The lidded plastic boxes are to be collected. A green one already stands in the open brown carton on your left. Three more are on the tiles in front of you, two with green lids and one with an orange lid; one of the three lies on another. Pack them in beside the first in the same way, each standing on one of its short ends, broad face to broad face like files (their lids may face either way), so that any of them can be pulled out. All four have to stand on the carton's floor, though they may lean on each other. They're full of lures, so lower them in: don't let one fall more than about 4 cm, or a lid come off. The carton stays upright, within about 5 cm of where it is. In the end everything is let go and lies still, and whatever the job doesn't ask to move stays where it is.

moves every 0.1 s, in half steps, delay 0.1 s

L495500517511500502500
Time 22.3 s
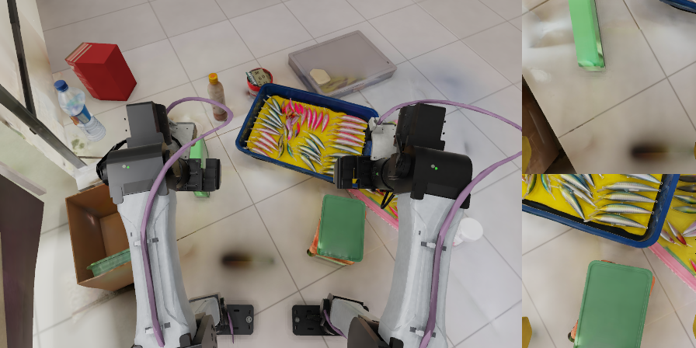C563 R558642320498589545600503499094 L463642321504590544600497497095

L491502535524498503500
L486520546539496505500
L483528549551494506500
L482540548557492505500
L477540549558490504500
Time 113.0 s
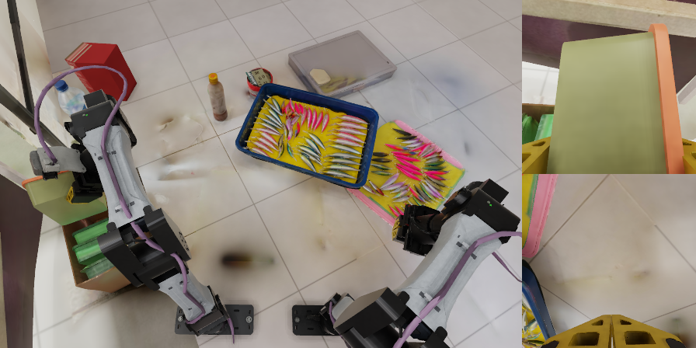C563 R580670297485596523469518407000 L396646314421550466453485587056

L491490495492498509490
L491490495492498509490
L491490495492498509490
L493490493492498509490
L493490493492498509490
L493490493492498509490
L493490493491498508490
L493490493491498508490
L494490492491498508490
L494490492491498508490
L493490493491498508490
L493490493491498508490
L493490493491498508490
L493490493491498508490
L494490492491498508490
L494492492491498508490
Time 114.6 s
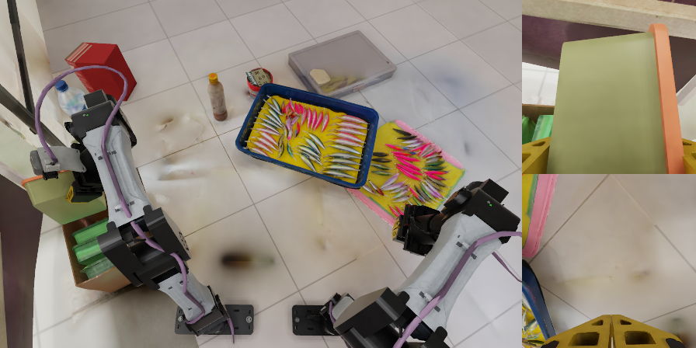C563 R580670297485596523469518407000 L395646315420549466453485587056

L495492493495498506490
L497494495496498504490
L498496496
L500496494
L500496494
L500496494
L500500497496500502490
L500506500496500499490
L501512501497500497490
L502516504
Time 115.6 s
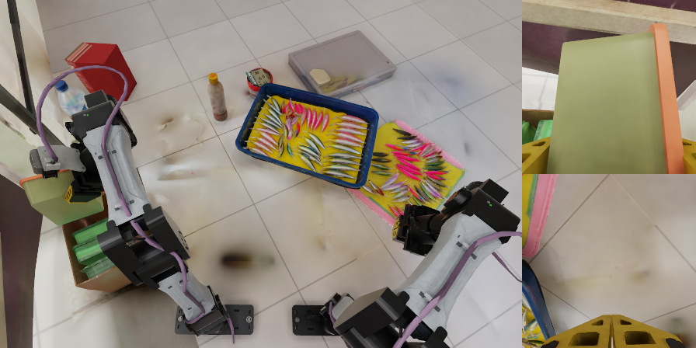C563 R580670297485596523469518407000 L395646315419547465453485587056

L503516505498500496490
L506518508
L509520511497500495490
L511520512497500495490
L512518511497500495490
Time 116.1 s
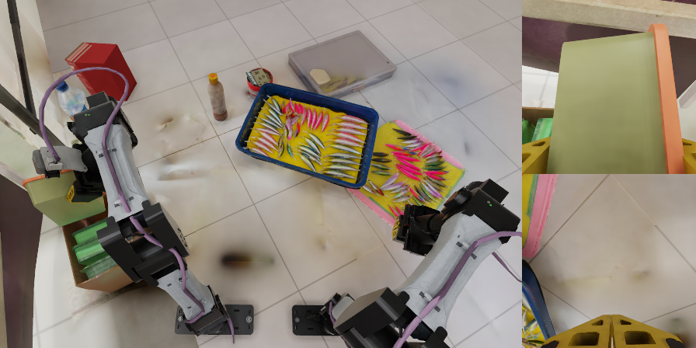C563 R580670297485596523469518407000 L394649315420548463452488587056

L510514509
L509512511500502494490
L508514509501502493490
L508514509500502492490
L503516508500502492490
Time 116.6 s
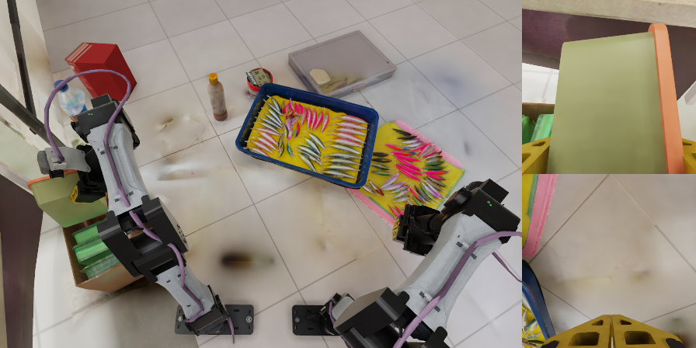C563 R580670297485596523469518407000 L394651316421548462452490587056

L502518507501502490490
L499518507502504489490
L499520507502504489490
L496522504502504489490
L493524502501502487490
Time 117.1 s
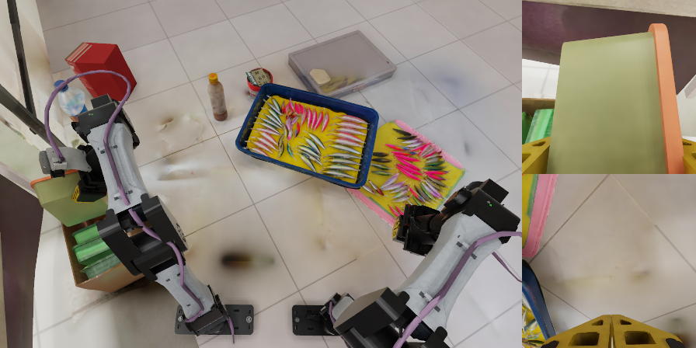C563 R580670297485596523469518407000 L394653317422550463452490587056

L493526502501502484490
L493524502501502484490
L492526503502504483490
L492524506502504483490
L492522506503504484490
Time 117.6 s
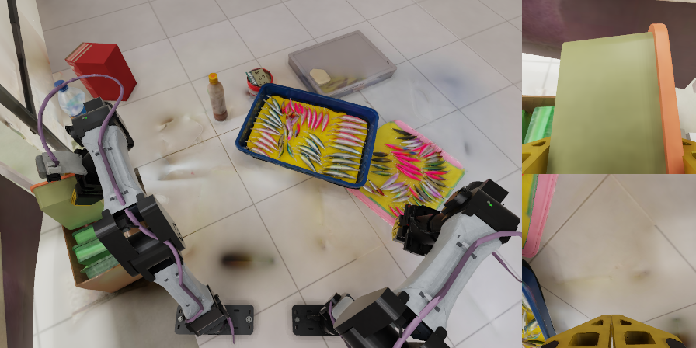C563 R580670297485596523469518407000 L392656316425555462451493587056

L492522506503504484490
L495518509504504487490
L496516510502504489490
L495518512502504489490
L495520512502504489490
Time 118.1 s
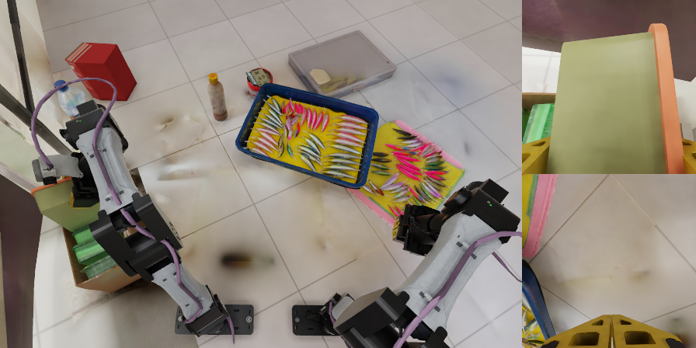C563 R580670297485596523469518407000 L390659316428559462451497587056

L494520510502502489490
L494518510502502489490
L496512510504502490490
L499508510502504491490
L502502507504504493490
